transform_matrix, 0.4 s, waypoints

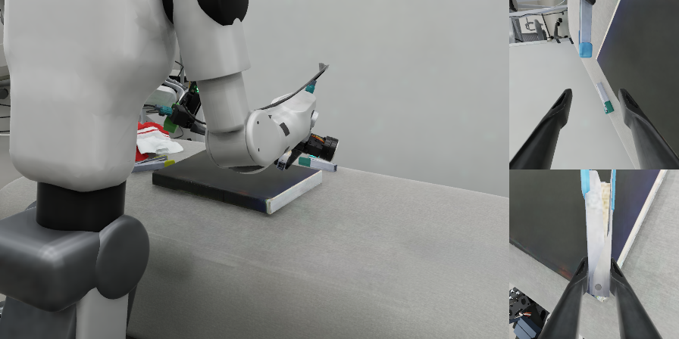R 294 -133 80, 49 45 -74, 33 -89 -32, 17. L 310 -2 118, 32 -83 -45, -19 42 -89, 41. Camera -714 -664 424, 82 48 -30, 51 -86 0
right matrix: 0.806 0.331 0.490 0.294 0.088 -0.887 0.454 -0.133 0.585 -0.323 -0.744 0.080; gripper: 0.017
left matrix: -0.929 -0.186 0.320 0.310 -0.370 0.415 -0.831 -0.002 0.022 -0.890 -0.455 0.118; gripper: 0.041

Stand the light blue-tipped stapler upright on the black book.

right matrix: 0.787 0.512 0.343 0.289 0.175 -0.719 0.673 -0.073 0.591 -0.469 -0.656 0.095; gripper: 0.011
left matrix: -0.929 -0.186 0.320 0.310 -0.369 0.417 -0.831 -0.002 0.021 -0.890 -0.456 0.118
